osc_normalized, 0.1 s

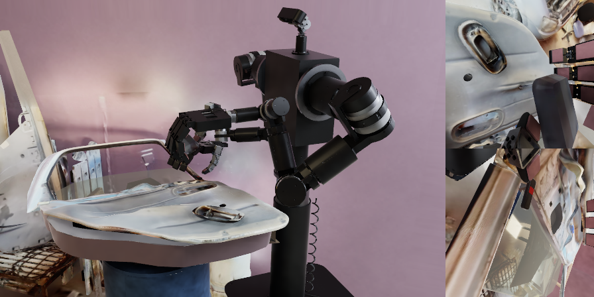R 346 -333 120, 5 95 -32, 100 -5 1, 109, tips -37 85 167, 45 204 222, 41 232 198, 39 249 166. L 509 128 427, 53 -80 -30, -70 -61 38, 63, tips -30 -95 160, -6 -176 183, -17 -194 156, -27 -201 120. Camera 949 1674 999, -32 -88 -34, -94 34 0

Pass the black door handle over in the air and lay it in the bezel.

[0.000, 0.000, 0.000, 0.000, 0.000, 0.000, -0.86, 0.000, 0.000, 0.000, 0.000, 0.000, 0.000, 0.000, 0.000, 0.000, 0.000, 0.000, 0.000, -0.027, 0.103, -0.195, 0.060, 0.021, 0.098, -0.02, 0.000, 0.000, 0.000, 0.000, 0.000, 0.000, 0.000, 0.000, 0.000, 0.000, 0.000, 0.000]
